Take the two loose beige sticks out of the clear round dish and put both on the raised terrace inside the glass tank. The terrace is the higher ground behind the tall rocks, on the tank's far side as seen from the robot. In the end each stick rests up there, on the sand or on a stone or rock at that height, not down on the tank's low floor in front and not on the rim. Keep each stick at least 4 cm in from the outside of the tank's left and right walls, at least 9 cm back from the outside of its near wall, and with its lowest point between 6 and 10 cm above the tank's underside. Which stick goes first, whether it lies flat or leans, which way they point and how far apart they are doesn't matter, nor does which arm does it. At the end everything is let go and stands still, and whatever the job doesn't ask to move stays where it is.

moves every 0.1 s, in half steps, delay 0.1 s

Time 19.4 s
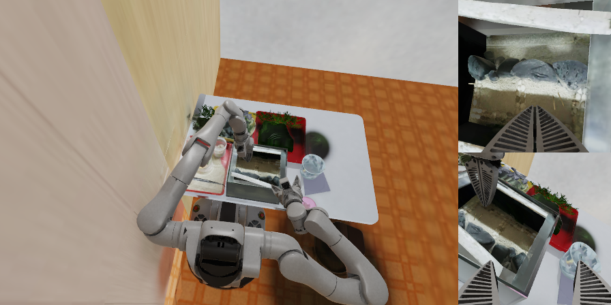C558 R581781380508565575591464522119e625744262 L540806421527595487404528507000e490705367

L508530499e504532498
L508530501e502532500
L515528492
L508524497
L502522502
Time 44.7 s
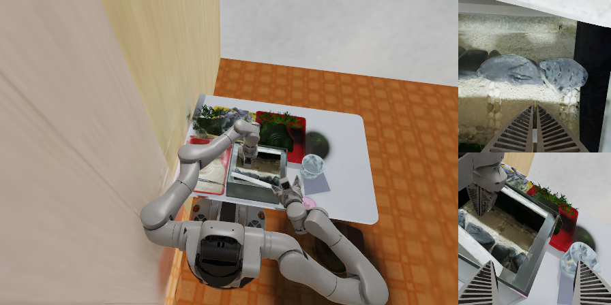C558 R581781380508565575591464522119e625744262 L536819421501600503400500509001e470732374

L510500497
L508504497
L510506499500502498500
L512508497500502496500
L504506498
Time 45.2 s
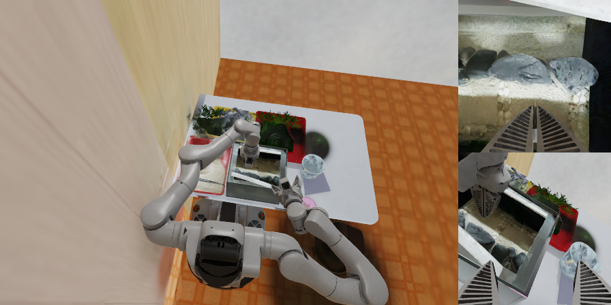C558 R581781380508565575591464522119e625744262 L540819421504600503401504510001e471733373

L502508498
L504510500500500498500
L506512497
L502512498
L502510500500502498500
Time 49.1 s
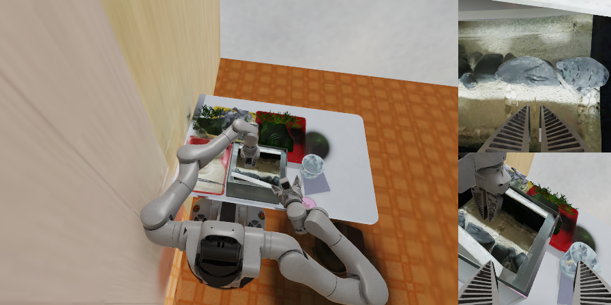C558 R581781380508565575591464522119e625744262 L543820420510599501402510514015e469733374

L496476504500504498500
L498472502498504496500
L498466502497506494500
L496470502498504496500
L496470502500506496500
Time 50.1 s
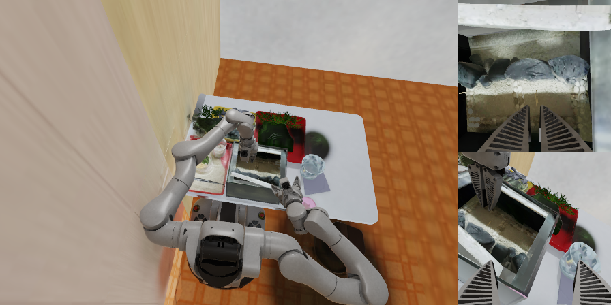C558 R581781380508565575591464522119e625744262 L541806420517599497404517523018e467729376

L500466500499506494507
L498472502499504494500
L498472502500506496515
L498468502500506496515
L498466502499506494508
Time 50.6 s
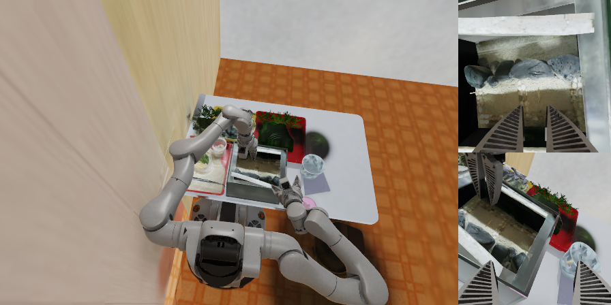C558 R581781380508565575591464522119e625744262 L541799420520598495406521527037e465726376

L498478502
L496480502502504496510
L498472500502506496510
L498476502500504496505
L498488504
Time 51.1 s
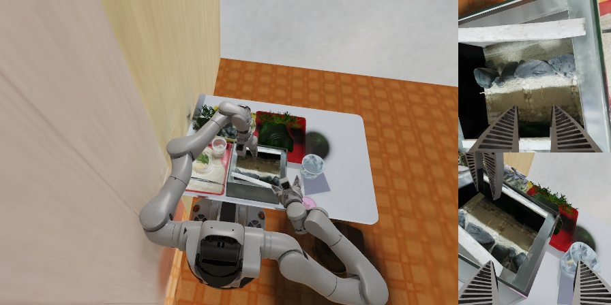C558 R581781380508565575591464522119e625744262 L541794420524597494408524531049e463724377

L498496502
hold
hold
hold
hold
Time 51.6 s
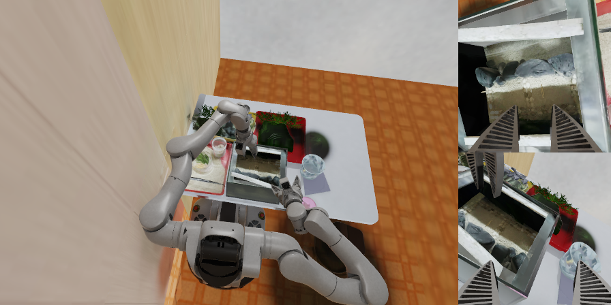C558 R581781380508565575591464522119e625744262 L541793421524597494408525531050e463723378

hold
hold
hold
hold
hold
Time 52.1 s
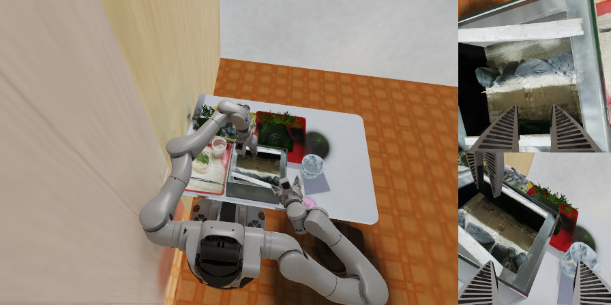C558 R581781380508565575591464522119e625744262 L541793421524597494408525531050e463723378

hold
hold
hold
hold
hold
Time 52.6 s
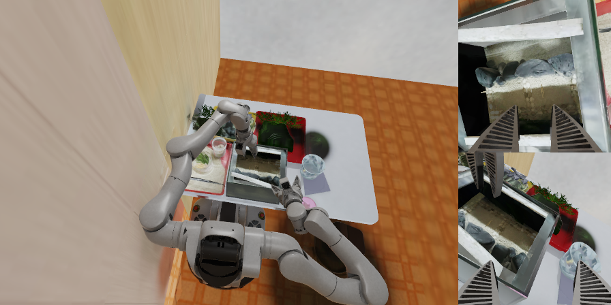C558 R581781380508565575591464522119e625744262 L541793421524597494408525531050e463723378

done
